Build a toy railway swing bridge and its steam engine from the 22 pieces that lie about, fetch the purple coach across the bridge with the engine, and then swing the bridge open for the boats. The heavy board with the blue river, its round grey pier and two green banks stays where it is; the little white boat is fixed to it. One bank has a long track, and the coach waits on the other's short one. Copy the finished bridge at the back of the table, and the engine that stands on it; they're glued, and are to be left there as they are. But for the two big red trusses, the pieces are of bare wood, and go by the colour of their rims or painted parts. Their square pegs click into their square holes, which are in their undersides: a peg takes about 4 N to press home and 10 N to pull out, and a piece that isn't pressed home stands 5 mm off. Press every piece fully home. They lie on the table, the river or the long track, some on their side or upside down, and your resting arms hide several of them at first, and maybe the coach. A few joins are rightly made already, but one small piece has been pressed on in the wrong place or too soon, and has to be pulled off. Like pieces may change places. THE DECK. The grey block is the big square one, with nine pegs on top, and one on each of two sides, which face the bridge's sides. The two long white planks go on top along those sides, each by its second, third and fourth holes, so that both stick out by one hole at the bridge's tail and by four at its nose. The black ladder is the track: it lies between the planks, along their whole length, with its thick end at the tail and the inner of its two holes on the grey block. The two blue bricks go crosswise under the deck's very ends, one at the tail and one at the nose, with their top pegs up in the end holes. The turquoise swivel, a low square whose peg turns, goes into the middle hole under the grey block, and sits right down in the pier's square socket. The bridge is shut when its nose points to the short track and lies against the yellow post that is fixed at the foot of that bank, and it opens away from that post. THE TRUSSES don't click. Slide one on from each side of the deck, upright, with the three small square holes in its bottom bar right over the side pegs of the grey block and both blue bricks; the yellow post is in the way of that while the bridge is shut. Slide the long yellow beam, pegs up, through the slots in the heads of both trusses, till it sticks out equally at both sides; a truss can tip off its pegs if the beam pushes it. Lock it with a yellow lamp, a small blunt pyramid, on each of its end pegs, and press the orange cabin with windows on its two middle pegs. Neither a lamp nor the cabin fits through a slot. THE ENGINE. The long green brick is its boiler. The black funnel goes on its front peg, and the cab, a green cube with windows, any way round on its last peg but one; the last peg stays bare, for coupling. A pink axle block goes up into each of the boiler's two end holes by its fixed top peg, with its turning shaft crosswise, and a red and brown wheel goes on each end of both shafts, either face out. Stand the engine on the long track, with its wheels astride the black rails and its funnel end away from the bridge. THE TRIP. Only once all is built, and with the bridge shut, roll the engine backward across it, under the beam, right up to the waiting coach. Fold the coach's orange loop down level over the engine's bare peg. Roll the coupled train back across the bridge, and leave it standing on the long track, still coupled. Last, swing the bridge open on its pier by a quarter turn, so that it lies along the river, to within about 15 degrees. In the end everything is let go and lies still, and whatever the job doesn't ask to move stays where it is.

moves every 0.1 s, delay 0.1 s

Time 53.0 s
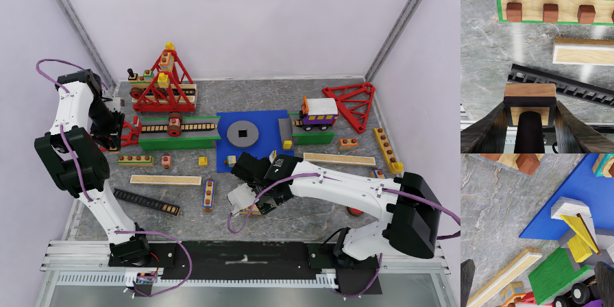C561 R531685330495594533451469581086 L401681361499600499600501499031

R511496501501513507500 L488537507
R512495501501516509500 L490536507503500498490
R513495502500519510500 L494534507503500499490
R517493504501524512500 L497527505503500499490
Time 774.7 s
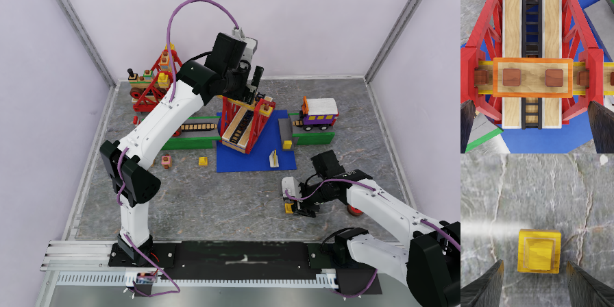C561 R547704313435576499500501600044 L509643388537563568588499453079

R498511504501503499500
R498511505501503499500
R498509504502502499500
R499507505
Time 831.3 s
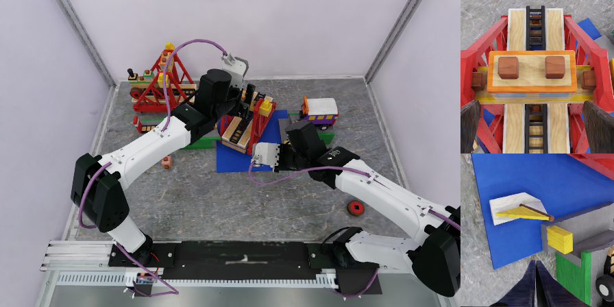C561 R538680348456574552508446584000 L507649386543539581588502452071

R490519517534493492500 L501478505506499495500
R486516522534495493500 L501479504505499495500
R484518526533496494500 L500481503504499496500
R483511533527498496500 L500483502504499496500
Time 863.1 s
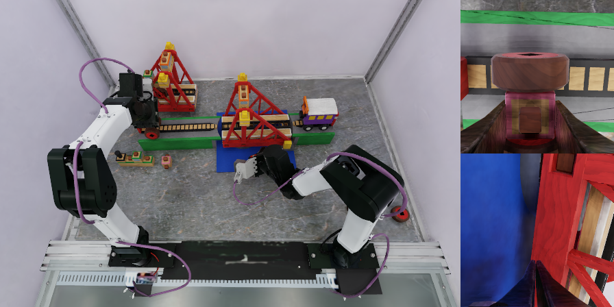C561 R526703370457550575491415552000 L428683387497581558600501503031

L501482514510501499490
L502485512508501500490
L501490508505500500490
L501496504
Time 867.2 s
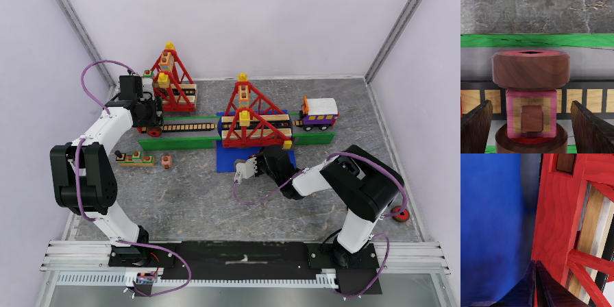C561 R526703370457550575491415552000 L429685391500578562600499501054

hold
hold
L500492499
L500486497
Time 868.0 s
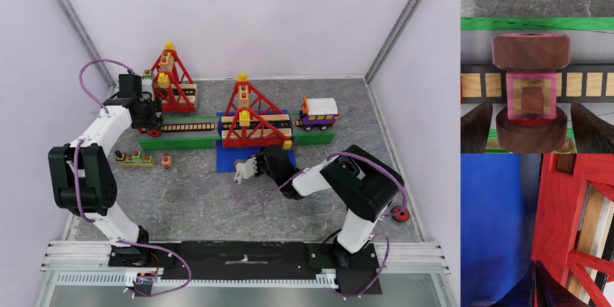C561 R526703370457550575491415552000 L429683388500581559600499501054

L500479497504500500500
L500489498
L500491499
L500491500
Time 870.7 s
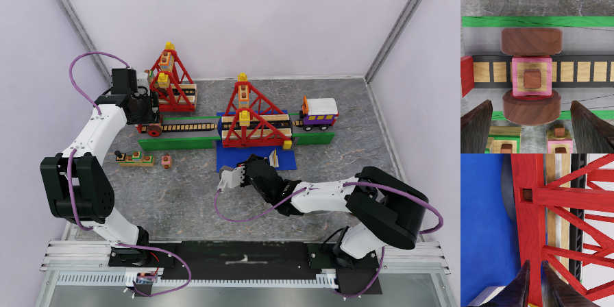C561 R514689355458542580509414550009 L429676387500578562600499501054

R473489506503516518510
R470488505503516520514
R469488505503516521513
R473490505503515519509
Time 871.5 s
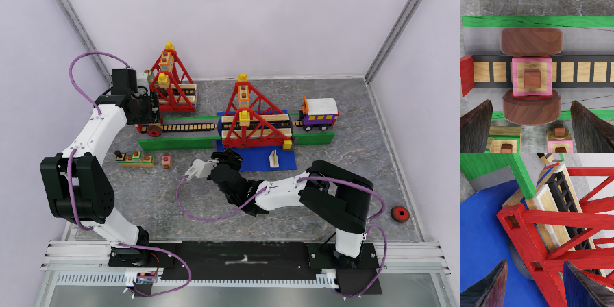C561 R492686358466527590545421541039 L429676387500578562600499501054

R470492502502514522513
R475492503502512519510
R471494501502512520500
R471496501501512521500
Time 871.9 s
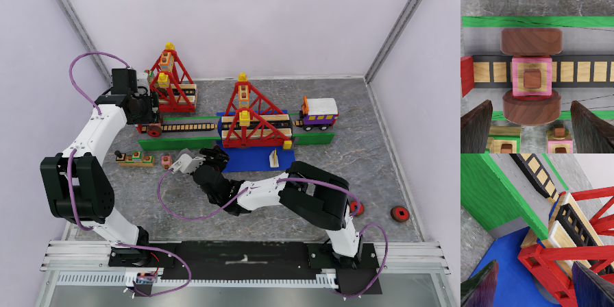C561 R481684359470520593562429535052 L429676387500578562600499501054

R477496501501511518500
R473497500501511520500
R472497500501512522500
R477497500501510518500
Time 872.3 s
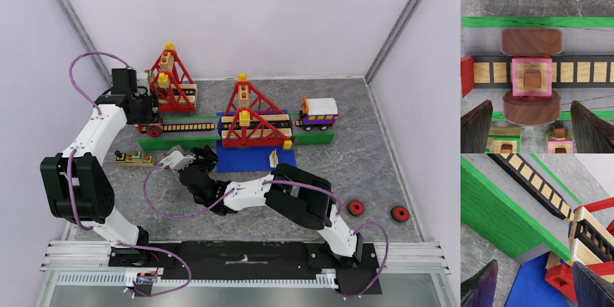C561 R471683360474514596575441529053 L429675387500578562600499501054

R473500499501510520500
R472501498501510521500
R462500501501511525500
R460502499500511526500
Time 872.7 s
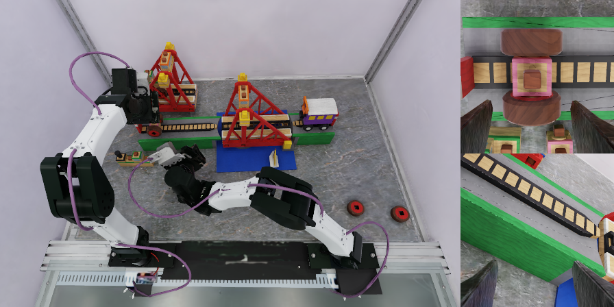C561 R460682361479507598587457522053 L429675387500578562600499501054

R461505498500511526500
R466508498499510524500
R477511498499509517500
R486519497498507511500
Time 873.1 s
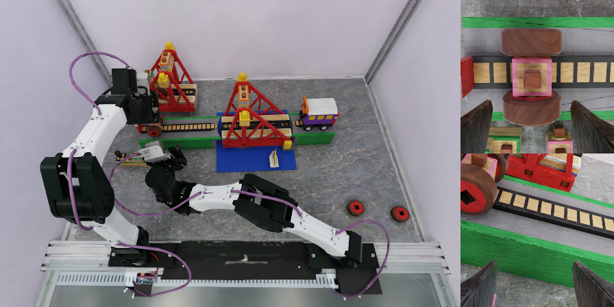C561 R446681362486500599598483514053 L429675387500578562600499501054

R490522497498506508500
R491522497498505506500
R491521496498504505500
R493520495498503503500
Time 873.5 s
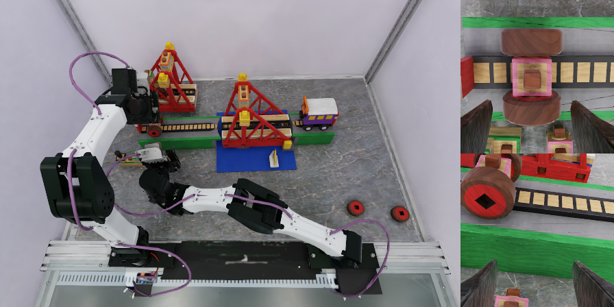C561 R441685363490499600599494510053 L429675387500578562600499501054

R494516495499503502500
R495515495499503502500
R495515495499503501500
R495516495499503501500
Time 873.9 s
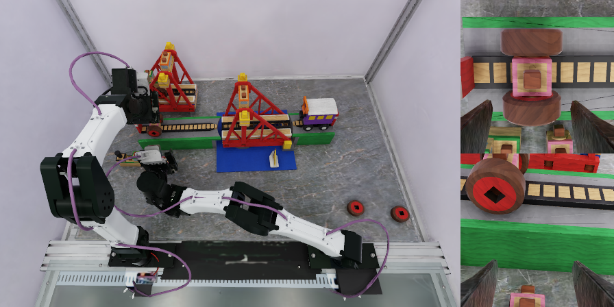C561 R439687363492499600600500508053 L429675387500578562600499501054

R496515495
R498513495
R500511495498501497500
R501509495498501498500
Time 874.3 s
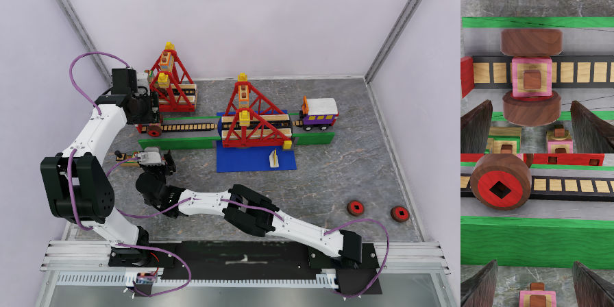C561 R437689363494498600600503506053 L429676387500578562600499501054

R501508495
R501507495
R501506495
R501505496
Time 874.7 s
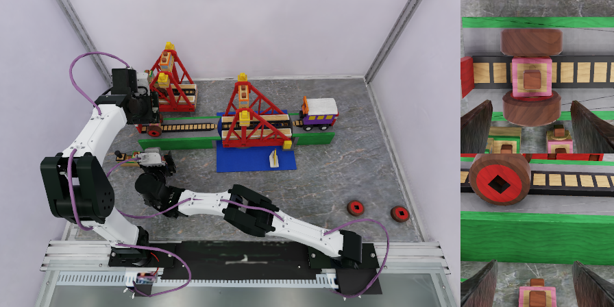C561 R437690363494499600600502506053 L429676387500578562600499501054

R501503498
R501502500
R501501501
hold
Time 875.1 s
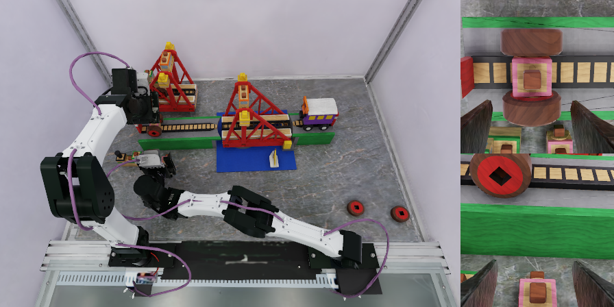C561 R437691361494500600600501506053 L429676387500578562600499501054

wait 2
R503510503500501499500
R504517505
R505523506
R505522506
R503519504
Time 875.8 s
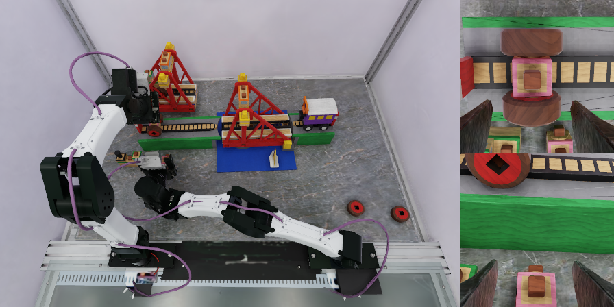C561 R438695361494500600600500506053 L429676387500578562600499501054

R502515504
R502514504501501501500
R502514504
R502509504
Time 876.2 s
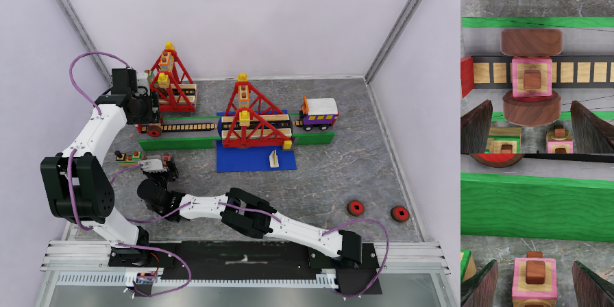C561 R438700361494501600600499506053 L429676387500578562600499501054

R501504505
R500500505
R500499505501501503500
R501500505
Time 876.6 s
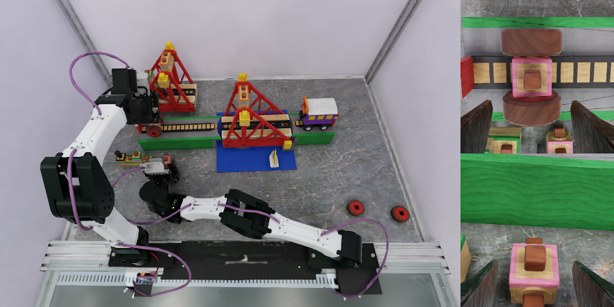C561 R438703361494501600600498506053 L429676387500578562600499501054

R501499505
R501498505
R501497505
R501498504
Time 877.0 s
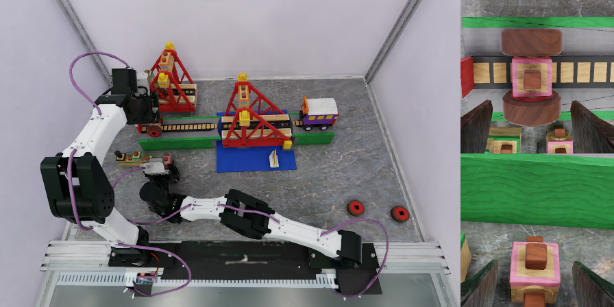C561 R438704361494501600600499506053 L429676387500578562600499501054

R501498504
R502498504
R502498503
R501498502
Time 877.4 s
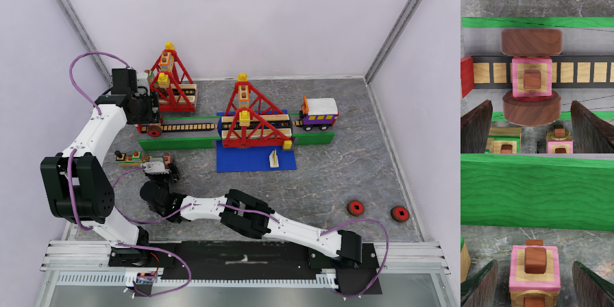C561 R438704362495500600600500505053 L429676387500578562600499501054

hold
hold
hold
R499500499500500499465
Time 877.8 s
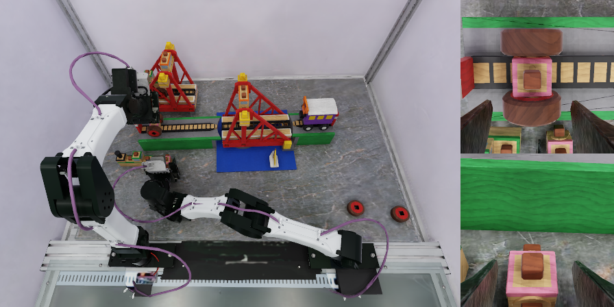C561 R439703363496500600600501504053 L429676387500578562600499501054

R499500499500500499465
R499500499500500499475
R500501499500500499487
R500502498500500499487
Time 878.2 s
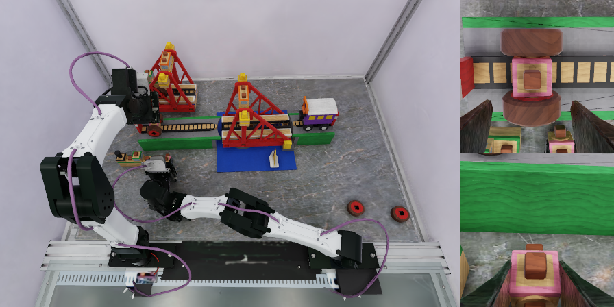C561 R439703363496500600600501504031 L429676387500578562600499501054

R500502499500500499487
hold
hold
hold
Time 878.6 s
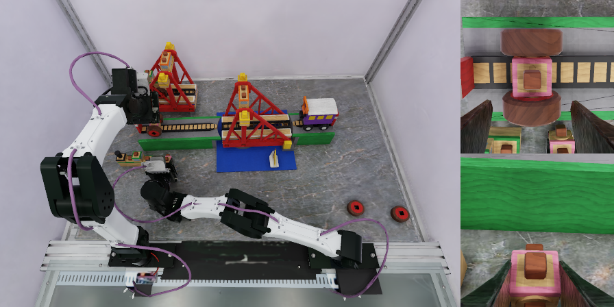C561 R439703363496500600600500504031 L429676387500578562600499501054

hold
R504485499500500498490
R508470498499500497490
R522471493498501490490
R534471489497502484490
R533472490497502486490
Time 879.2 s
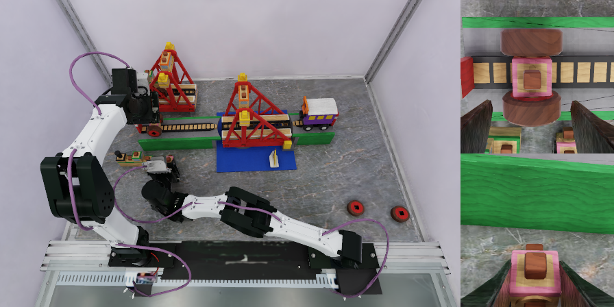C561 R443703362496502600600492504031 L429676387500578562600499501054

R536472490497503486490
R538474489496503485490
R537477489496503485490
R540477488495503485490
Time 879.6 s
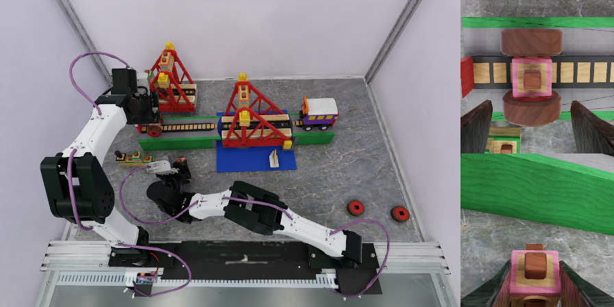C561 R454702359499507600597474503031 L429676387500578562600499501054

R542477488494503486490
R541480488494503487490
R543480488493503487490
R546482489492504487490
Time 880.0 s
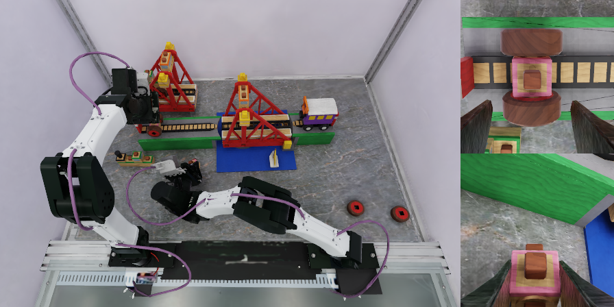C561 R465699356502513599591458504031 L429676387500578562600499501054

R546486489492504487490
R548487488491503487490
R550489486490502486490
R549490487490502487490
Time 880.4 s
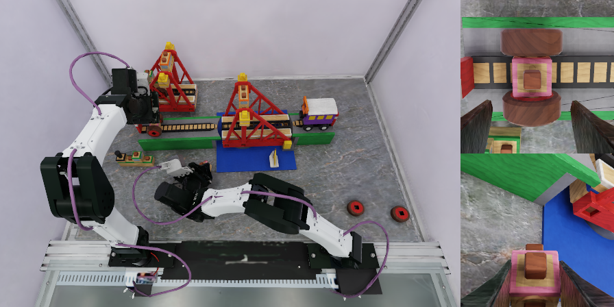C561 R476698352506520598583445506031 L429676387500578562600499501054

R550490487488502488490
R552490487487503488490
R551491487487503488490
R553491486486503488490
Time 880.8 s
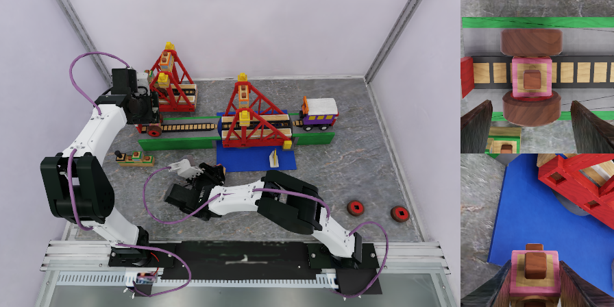C561 R488697349511530595575434512031 L429676387500578562600499501054

R555492485485502488490
R554493484485502489490
R555492484485502490490
R555492484484502491490
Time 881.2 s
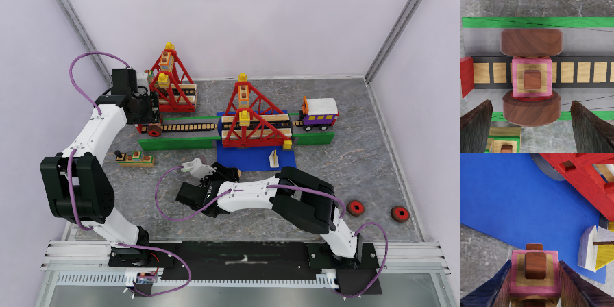C561 R501696345516540590566427521031 L429676387500578562600499501054

R554494483484502491490
R555494483483502491490
R555494482482501491490
R555495482482501491490
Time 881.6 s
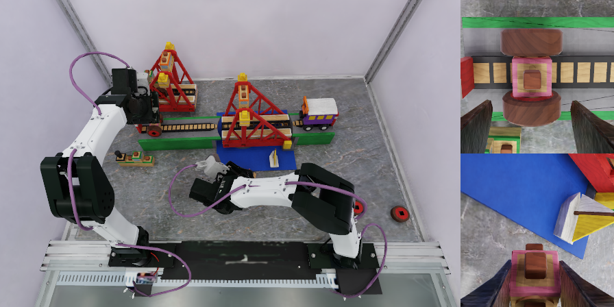C561 R514695342521552583560426531031 L429676387500578562600499501054

R556495481481501492490
R556495481481500492490
R557497479480500492490
R558497478479499493490
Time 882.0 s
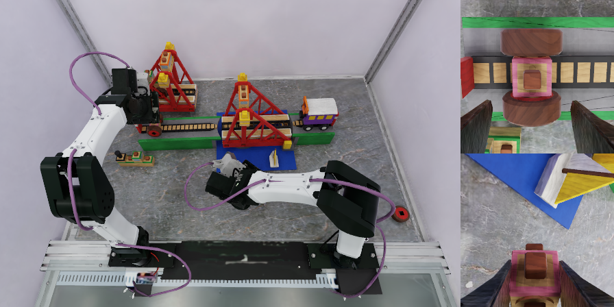C561 R528694338526563573557429542031 L429676387500578562600499501054

R557498478479499495490
R557499477478499495490
R556499477478499497490
R556500476478498497490
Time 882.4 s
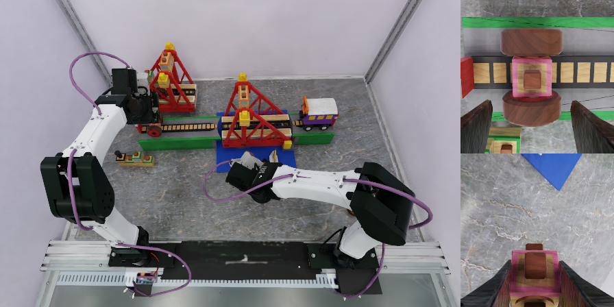C561 R542693334528574561556436553031 L429676387500578562600499501054

R556501474478498498490
R541502477483497498490
R540502477483497499490
R542504476482497500490
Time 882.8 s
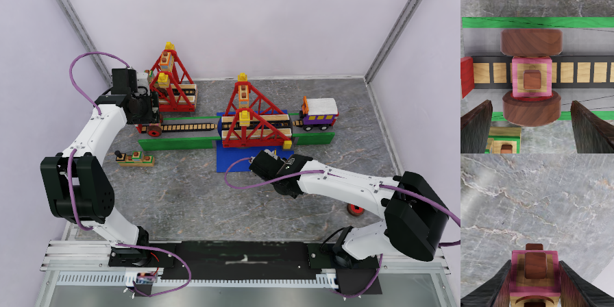C561 R555692331527583548557446562031 L429676387500578562600499501054

R550504473479498501490
R541502477484498501490
R537503475483497502490
R538505474482496503490
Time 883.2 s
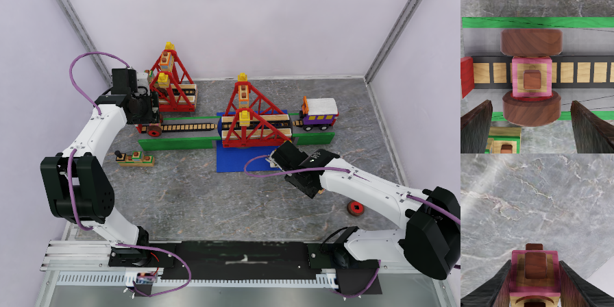C561 R567691328525589537560455567031 L429676387500578562600499501054

R546506471479497505490
R537505474484497504490
R533504473484495506490
R532506472483494507490
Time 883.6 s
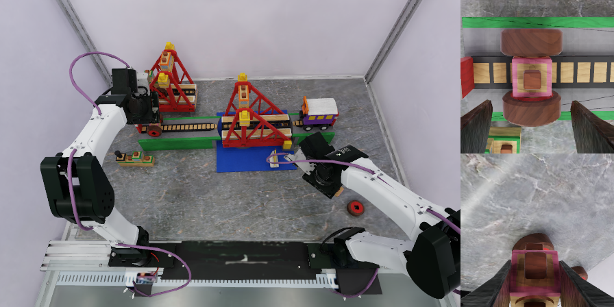C561 R579690325521594526563466570031 L429676387500578562600499501054

R541506470481496509490
R530506473484496507490
R523506473485493509490
R518505475487492511490
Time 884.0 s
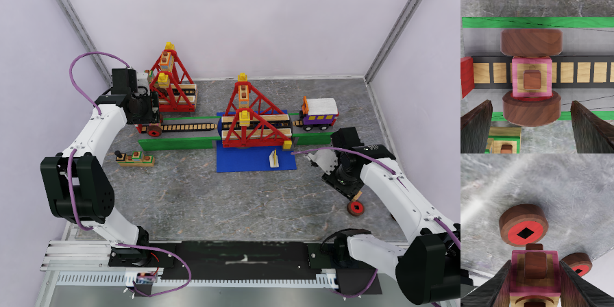C561 R591690321516598514567478571031 L429676387500578562600499501054

R521504476487495511490
R519502479489496510490
R511501484491494510490
R504501488493494509490
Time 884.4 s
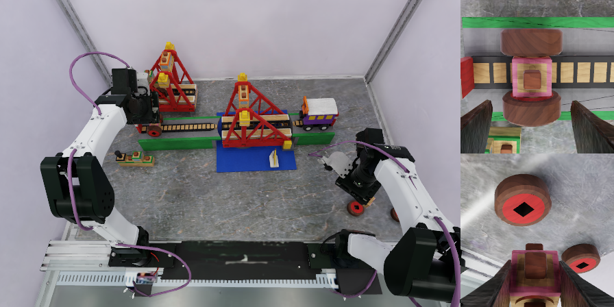C561 R600691317510599505568490573031 L429676387500578562600499501054

R500504489495496508490
R497507490495496507490
R496509490496498506490
R497511490496499506490
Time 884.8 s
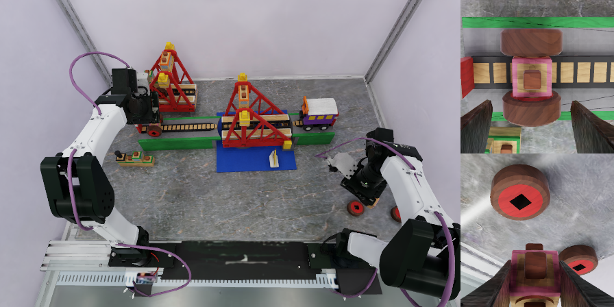C561 R603691316505600503565494575031 L429676387500578562600499501054

R497512490496499505490
R497514490496500505490
R495514489496500505490
R493512488497500505490
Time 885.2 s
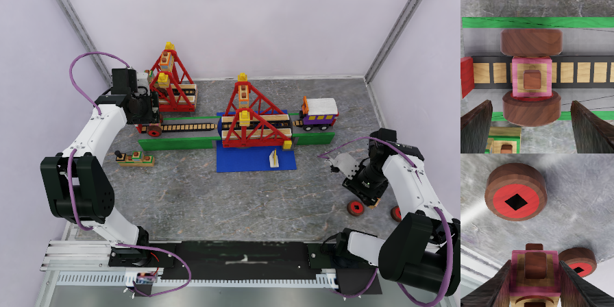C561 R604693316505600502565496576031 L429676387500578562600499501054

R492509489497500505490
R492508489497500505490
R492507489497500505490
R492507489497500505490
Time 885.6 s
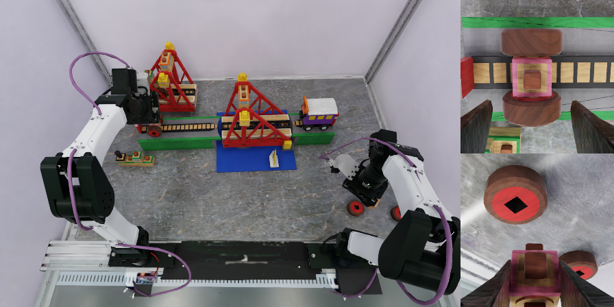C561 R604694316504600501565496576031 L429676387500578562600499501054

R493506490497500504490
R494503492498500503490
R497500495
R498499496
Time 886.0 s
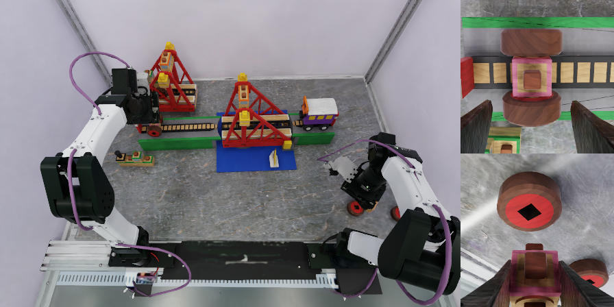C561 R603696314500600500565500576031 L429676387500578562600499501054

R500499498
R500499498
hold
hold
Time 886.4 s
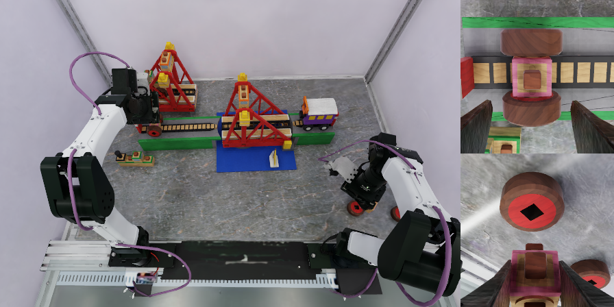C561 R602695314500600500565500576031 L429676387500578562600499501054

hold
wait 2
R499500501500493499490
R497501501500485499490
R495501501500478499490
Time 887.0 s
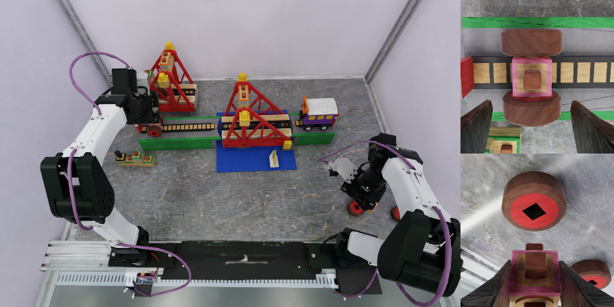C561 R602696313500600500564501577031 L429676387500578562600499501054

R494501502500474499490
R494501503500472499490
R494501503500472499490
R494502502499471499490
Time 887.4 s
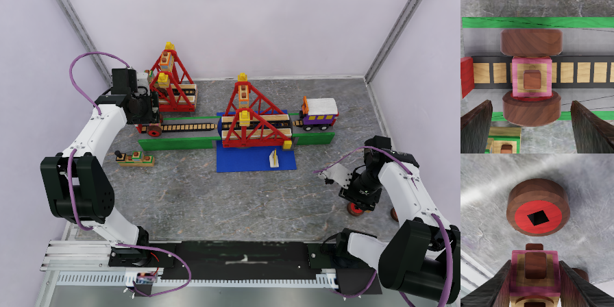C561 R601696313500600500545500589031 L429676387500578562600499501054

R494502502499471499490
R494502502499471499490
R494502502499471499490
R496504502499478499490
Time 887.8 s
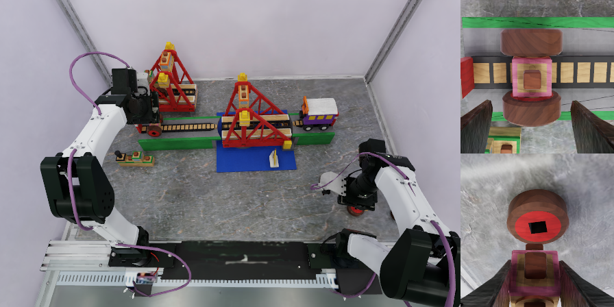C561 R599697314500600500520500598031 L429676387500578562600499501054

R498506502499484499490
R499507502499491499490
R500505503500494499490
R500502504501496499490
